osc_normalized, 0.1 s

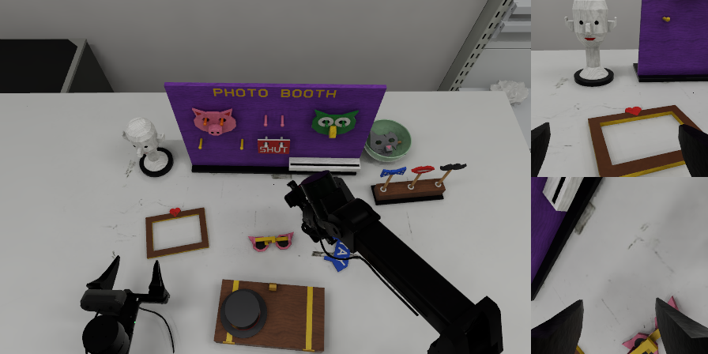R 373 -67 98, 49 30 -82, -61 -55 -57, 56. L 241 299 99, 99 -4 -11, -4 -100 2, 88. Camera 5 0 908, 49 1 -87, 1 -100 -1

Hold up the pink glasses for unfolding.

[-0.040, 0.028, -0.038, 0.023, 0.165, -0.107, -0.30, 0.000, 0.000, 0.000, 0.000, 0.000, 0.000, -1.00]
